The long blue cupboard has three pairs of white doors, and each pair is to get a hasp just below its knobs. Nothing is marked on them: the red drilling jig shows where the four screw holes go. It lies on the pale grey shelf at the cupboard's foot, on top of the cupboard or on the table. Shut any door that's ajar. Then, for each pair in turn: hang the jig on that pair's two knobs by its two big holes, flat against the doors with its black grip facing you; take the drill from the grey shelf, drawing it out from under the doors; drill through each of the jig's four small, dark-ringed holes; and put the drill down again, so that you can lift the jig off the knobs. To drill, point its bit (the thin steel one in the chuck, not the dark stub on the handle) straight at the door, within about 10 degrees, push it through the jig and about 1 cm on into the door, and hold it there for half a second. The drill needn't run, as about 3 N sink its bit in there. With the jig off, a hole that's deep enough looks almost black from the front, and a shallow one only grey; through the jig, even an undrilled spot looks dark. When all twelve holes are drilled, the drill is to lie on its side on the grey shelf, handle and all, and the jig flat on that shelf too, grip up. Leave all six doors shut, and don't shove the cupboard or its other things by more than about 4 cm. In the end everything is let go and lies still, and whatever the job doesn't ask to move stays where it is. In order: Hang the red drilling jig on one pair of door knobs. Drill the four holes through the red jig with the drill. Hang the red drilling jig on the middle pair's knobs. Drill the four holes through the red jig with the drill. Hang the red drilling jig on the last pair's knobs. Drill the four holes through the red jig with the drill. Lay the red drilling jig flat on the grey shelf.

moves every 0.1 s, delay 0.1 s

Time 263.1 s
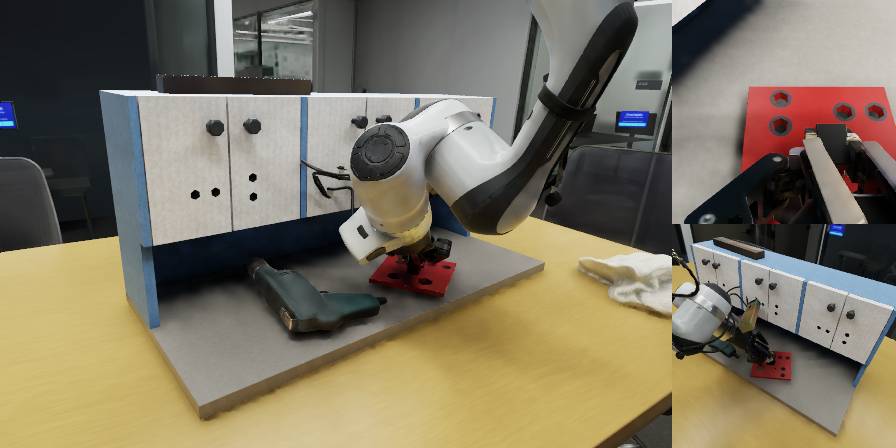C518 R537575433531565569592499460021e581445341

R497508503
R498505502
R499502501
hold
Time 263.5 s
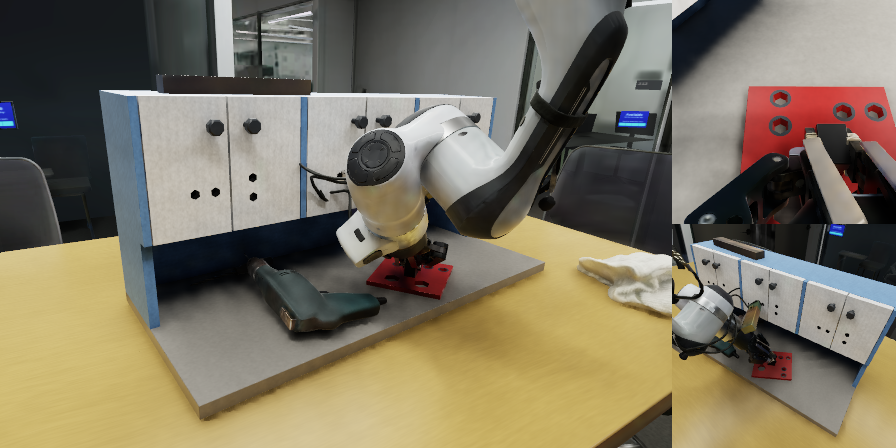C518 R536577435531565569592499460021e580446342

hold
hold
hold
R500502499500500500530
R500502499500500500530
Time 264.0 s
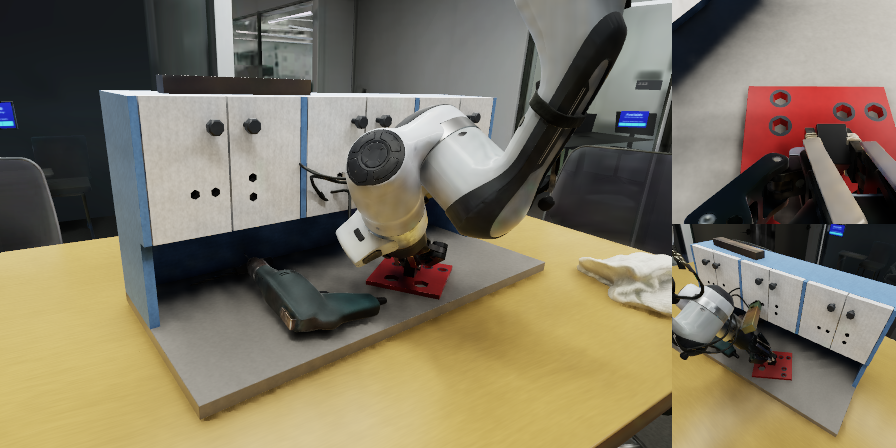C518 R536577435530565569592499460021e580447342

R500502499500500500529
R500500499500500500521
R500498500500500500512
R500497500
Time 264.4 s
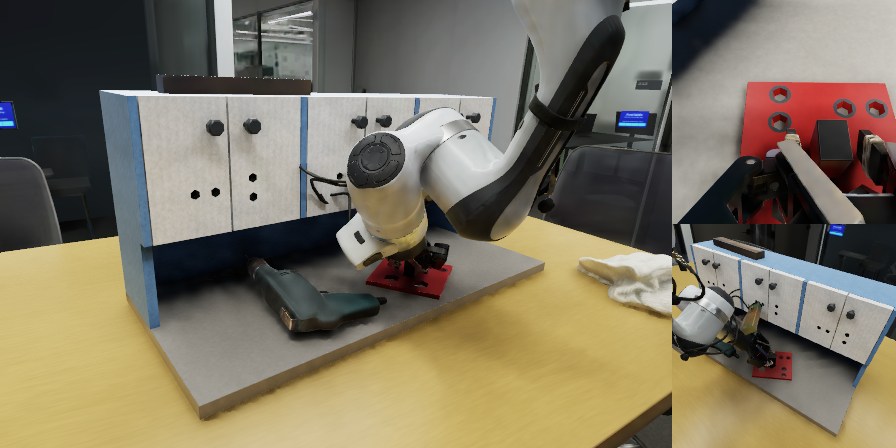C518 R536578435530566569592499461049e579447342

R500497499
R501497499
R501498499
R501498499
R501498499
R501498499
R501498499
R500487495
R499477492
R501464483
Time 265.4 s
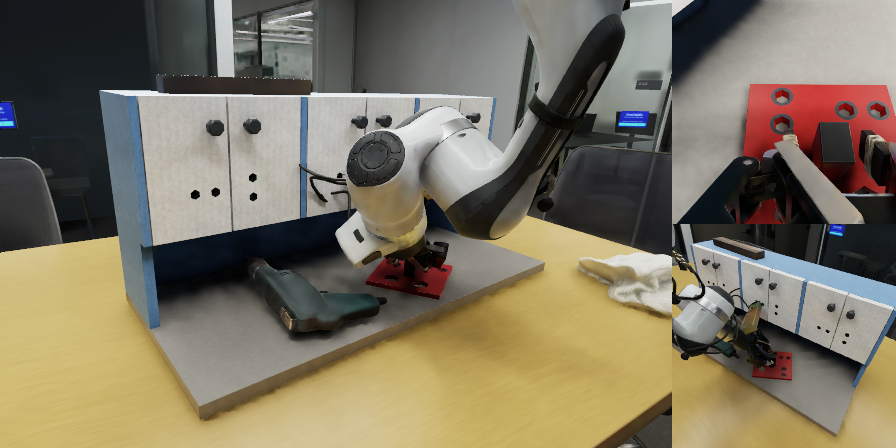C518 R535577435530566569592500461051e580446342

R505456474
R513450459499501498517
R520447447499501497517
R525446438498501497532
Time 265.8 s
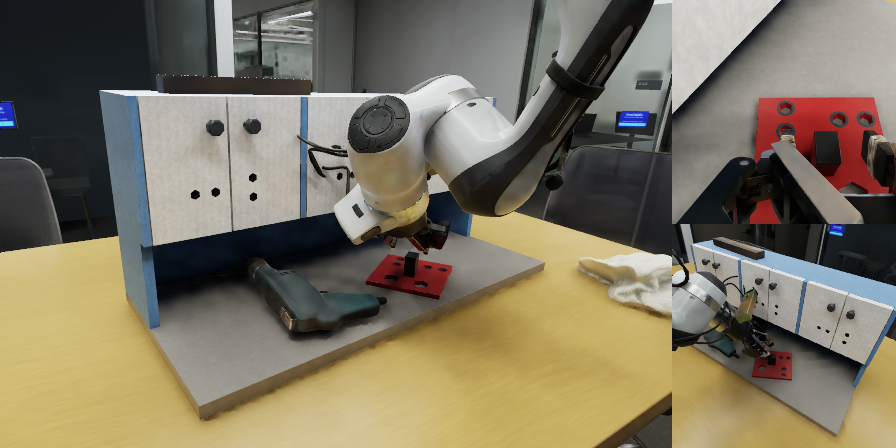C518 R534566431528566570592502461059e586440336

R528445434498501497523
R525460449498500497515
R520475466498500497506
R516489480498500497500
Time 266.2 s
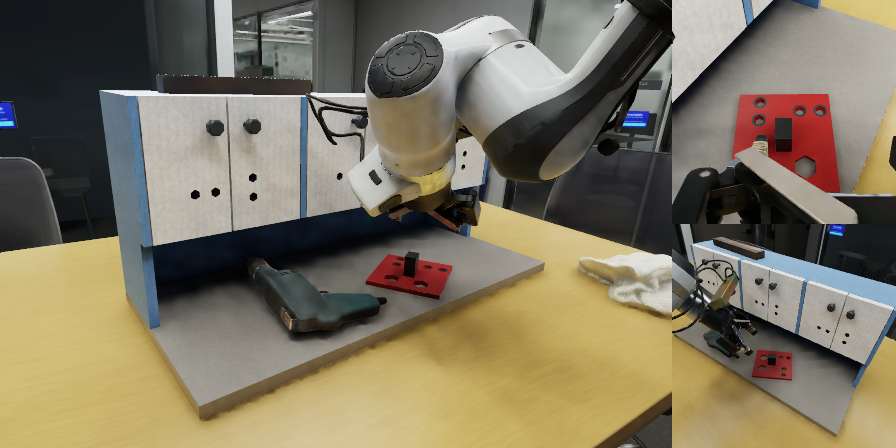C518 R538552417528566570592503461087e596431326

R512498489498501497500
R509502492498501496500
R507502494498501497500
R504500495499501497500
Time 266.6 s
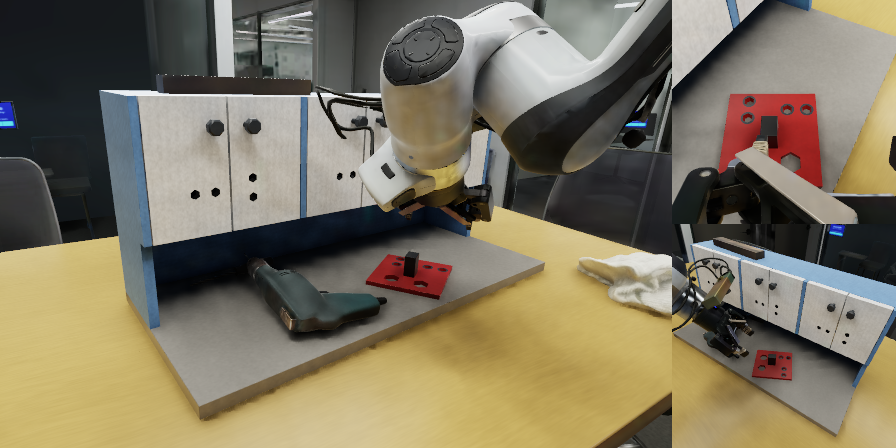C518 R541550414529566570592501461087e600429323

R501499496
R500498497
R499498499
hold
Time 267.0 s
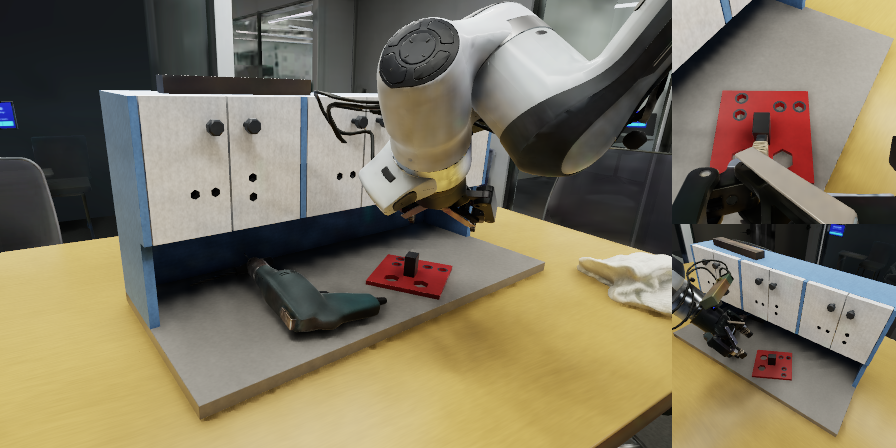C518 R542550413531566569592499460087e600429322

R500499502
hold
hold
hold
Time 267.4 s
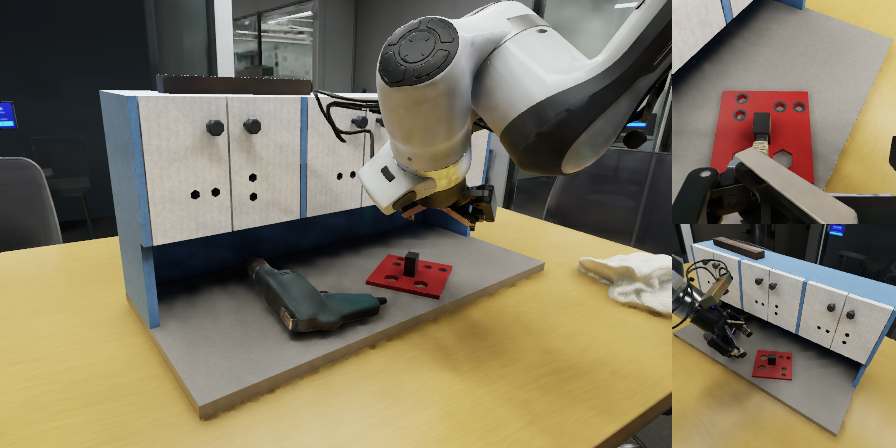C518 R542550412531565569592499460087e600429322

hold
hold
hold
hold
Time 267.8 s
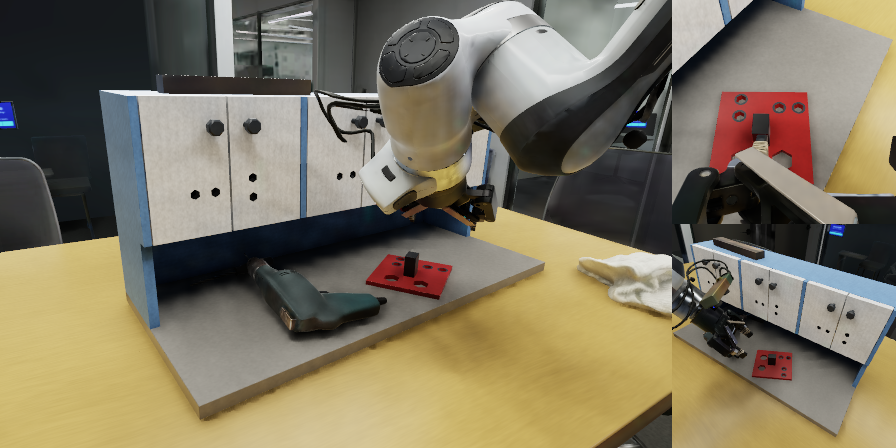C518 R542550413531565569592499460087e600429322

hold
hold
hold
hold
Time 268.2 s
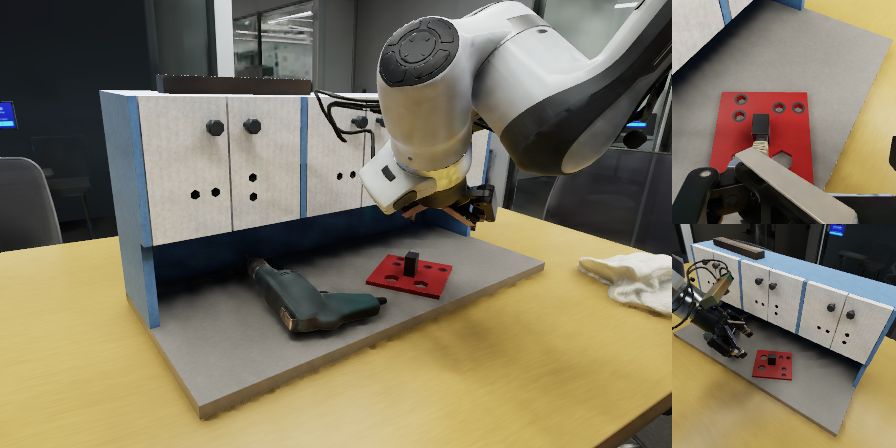C518 R542550413531565569592499460087e600429322

done
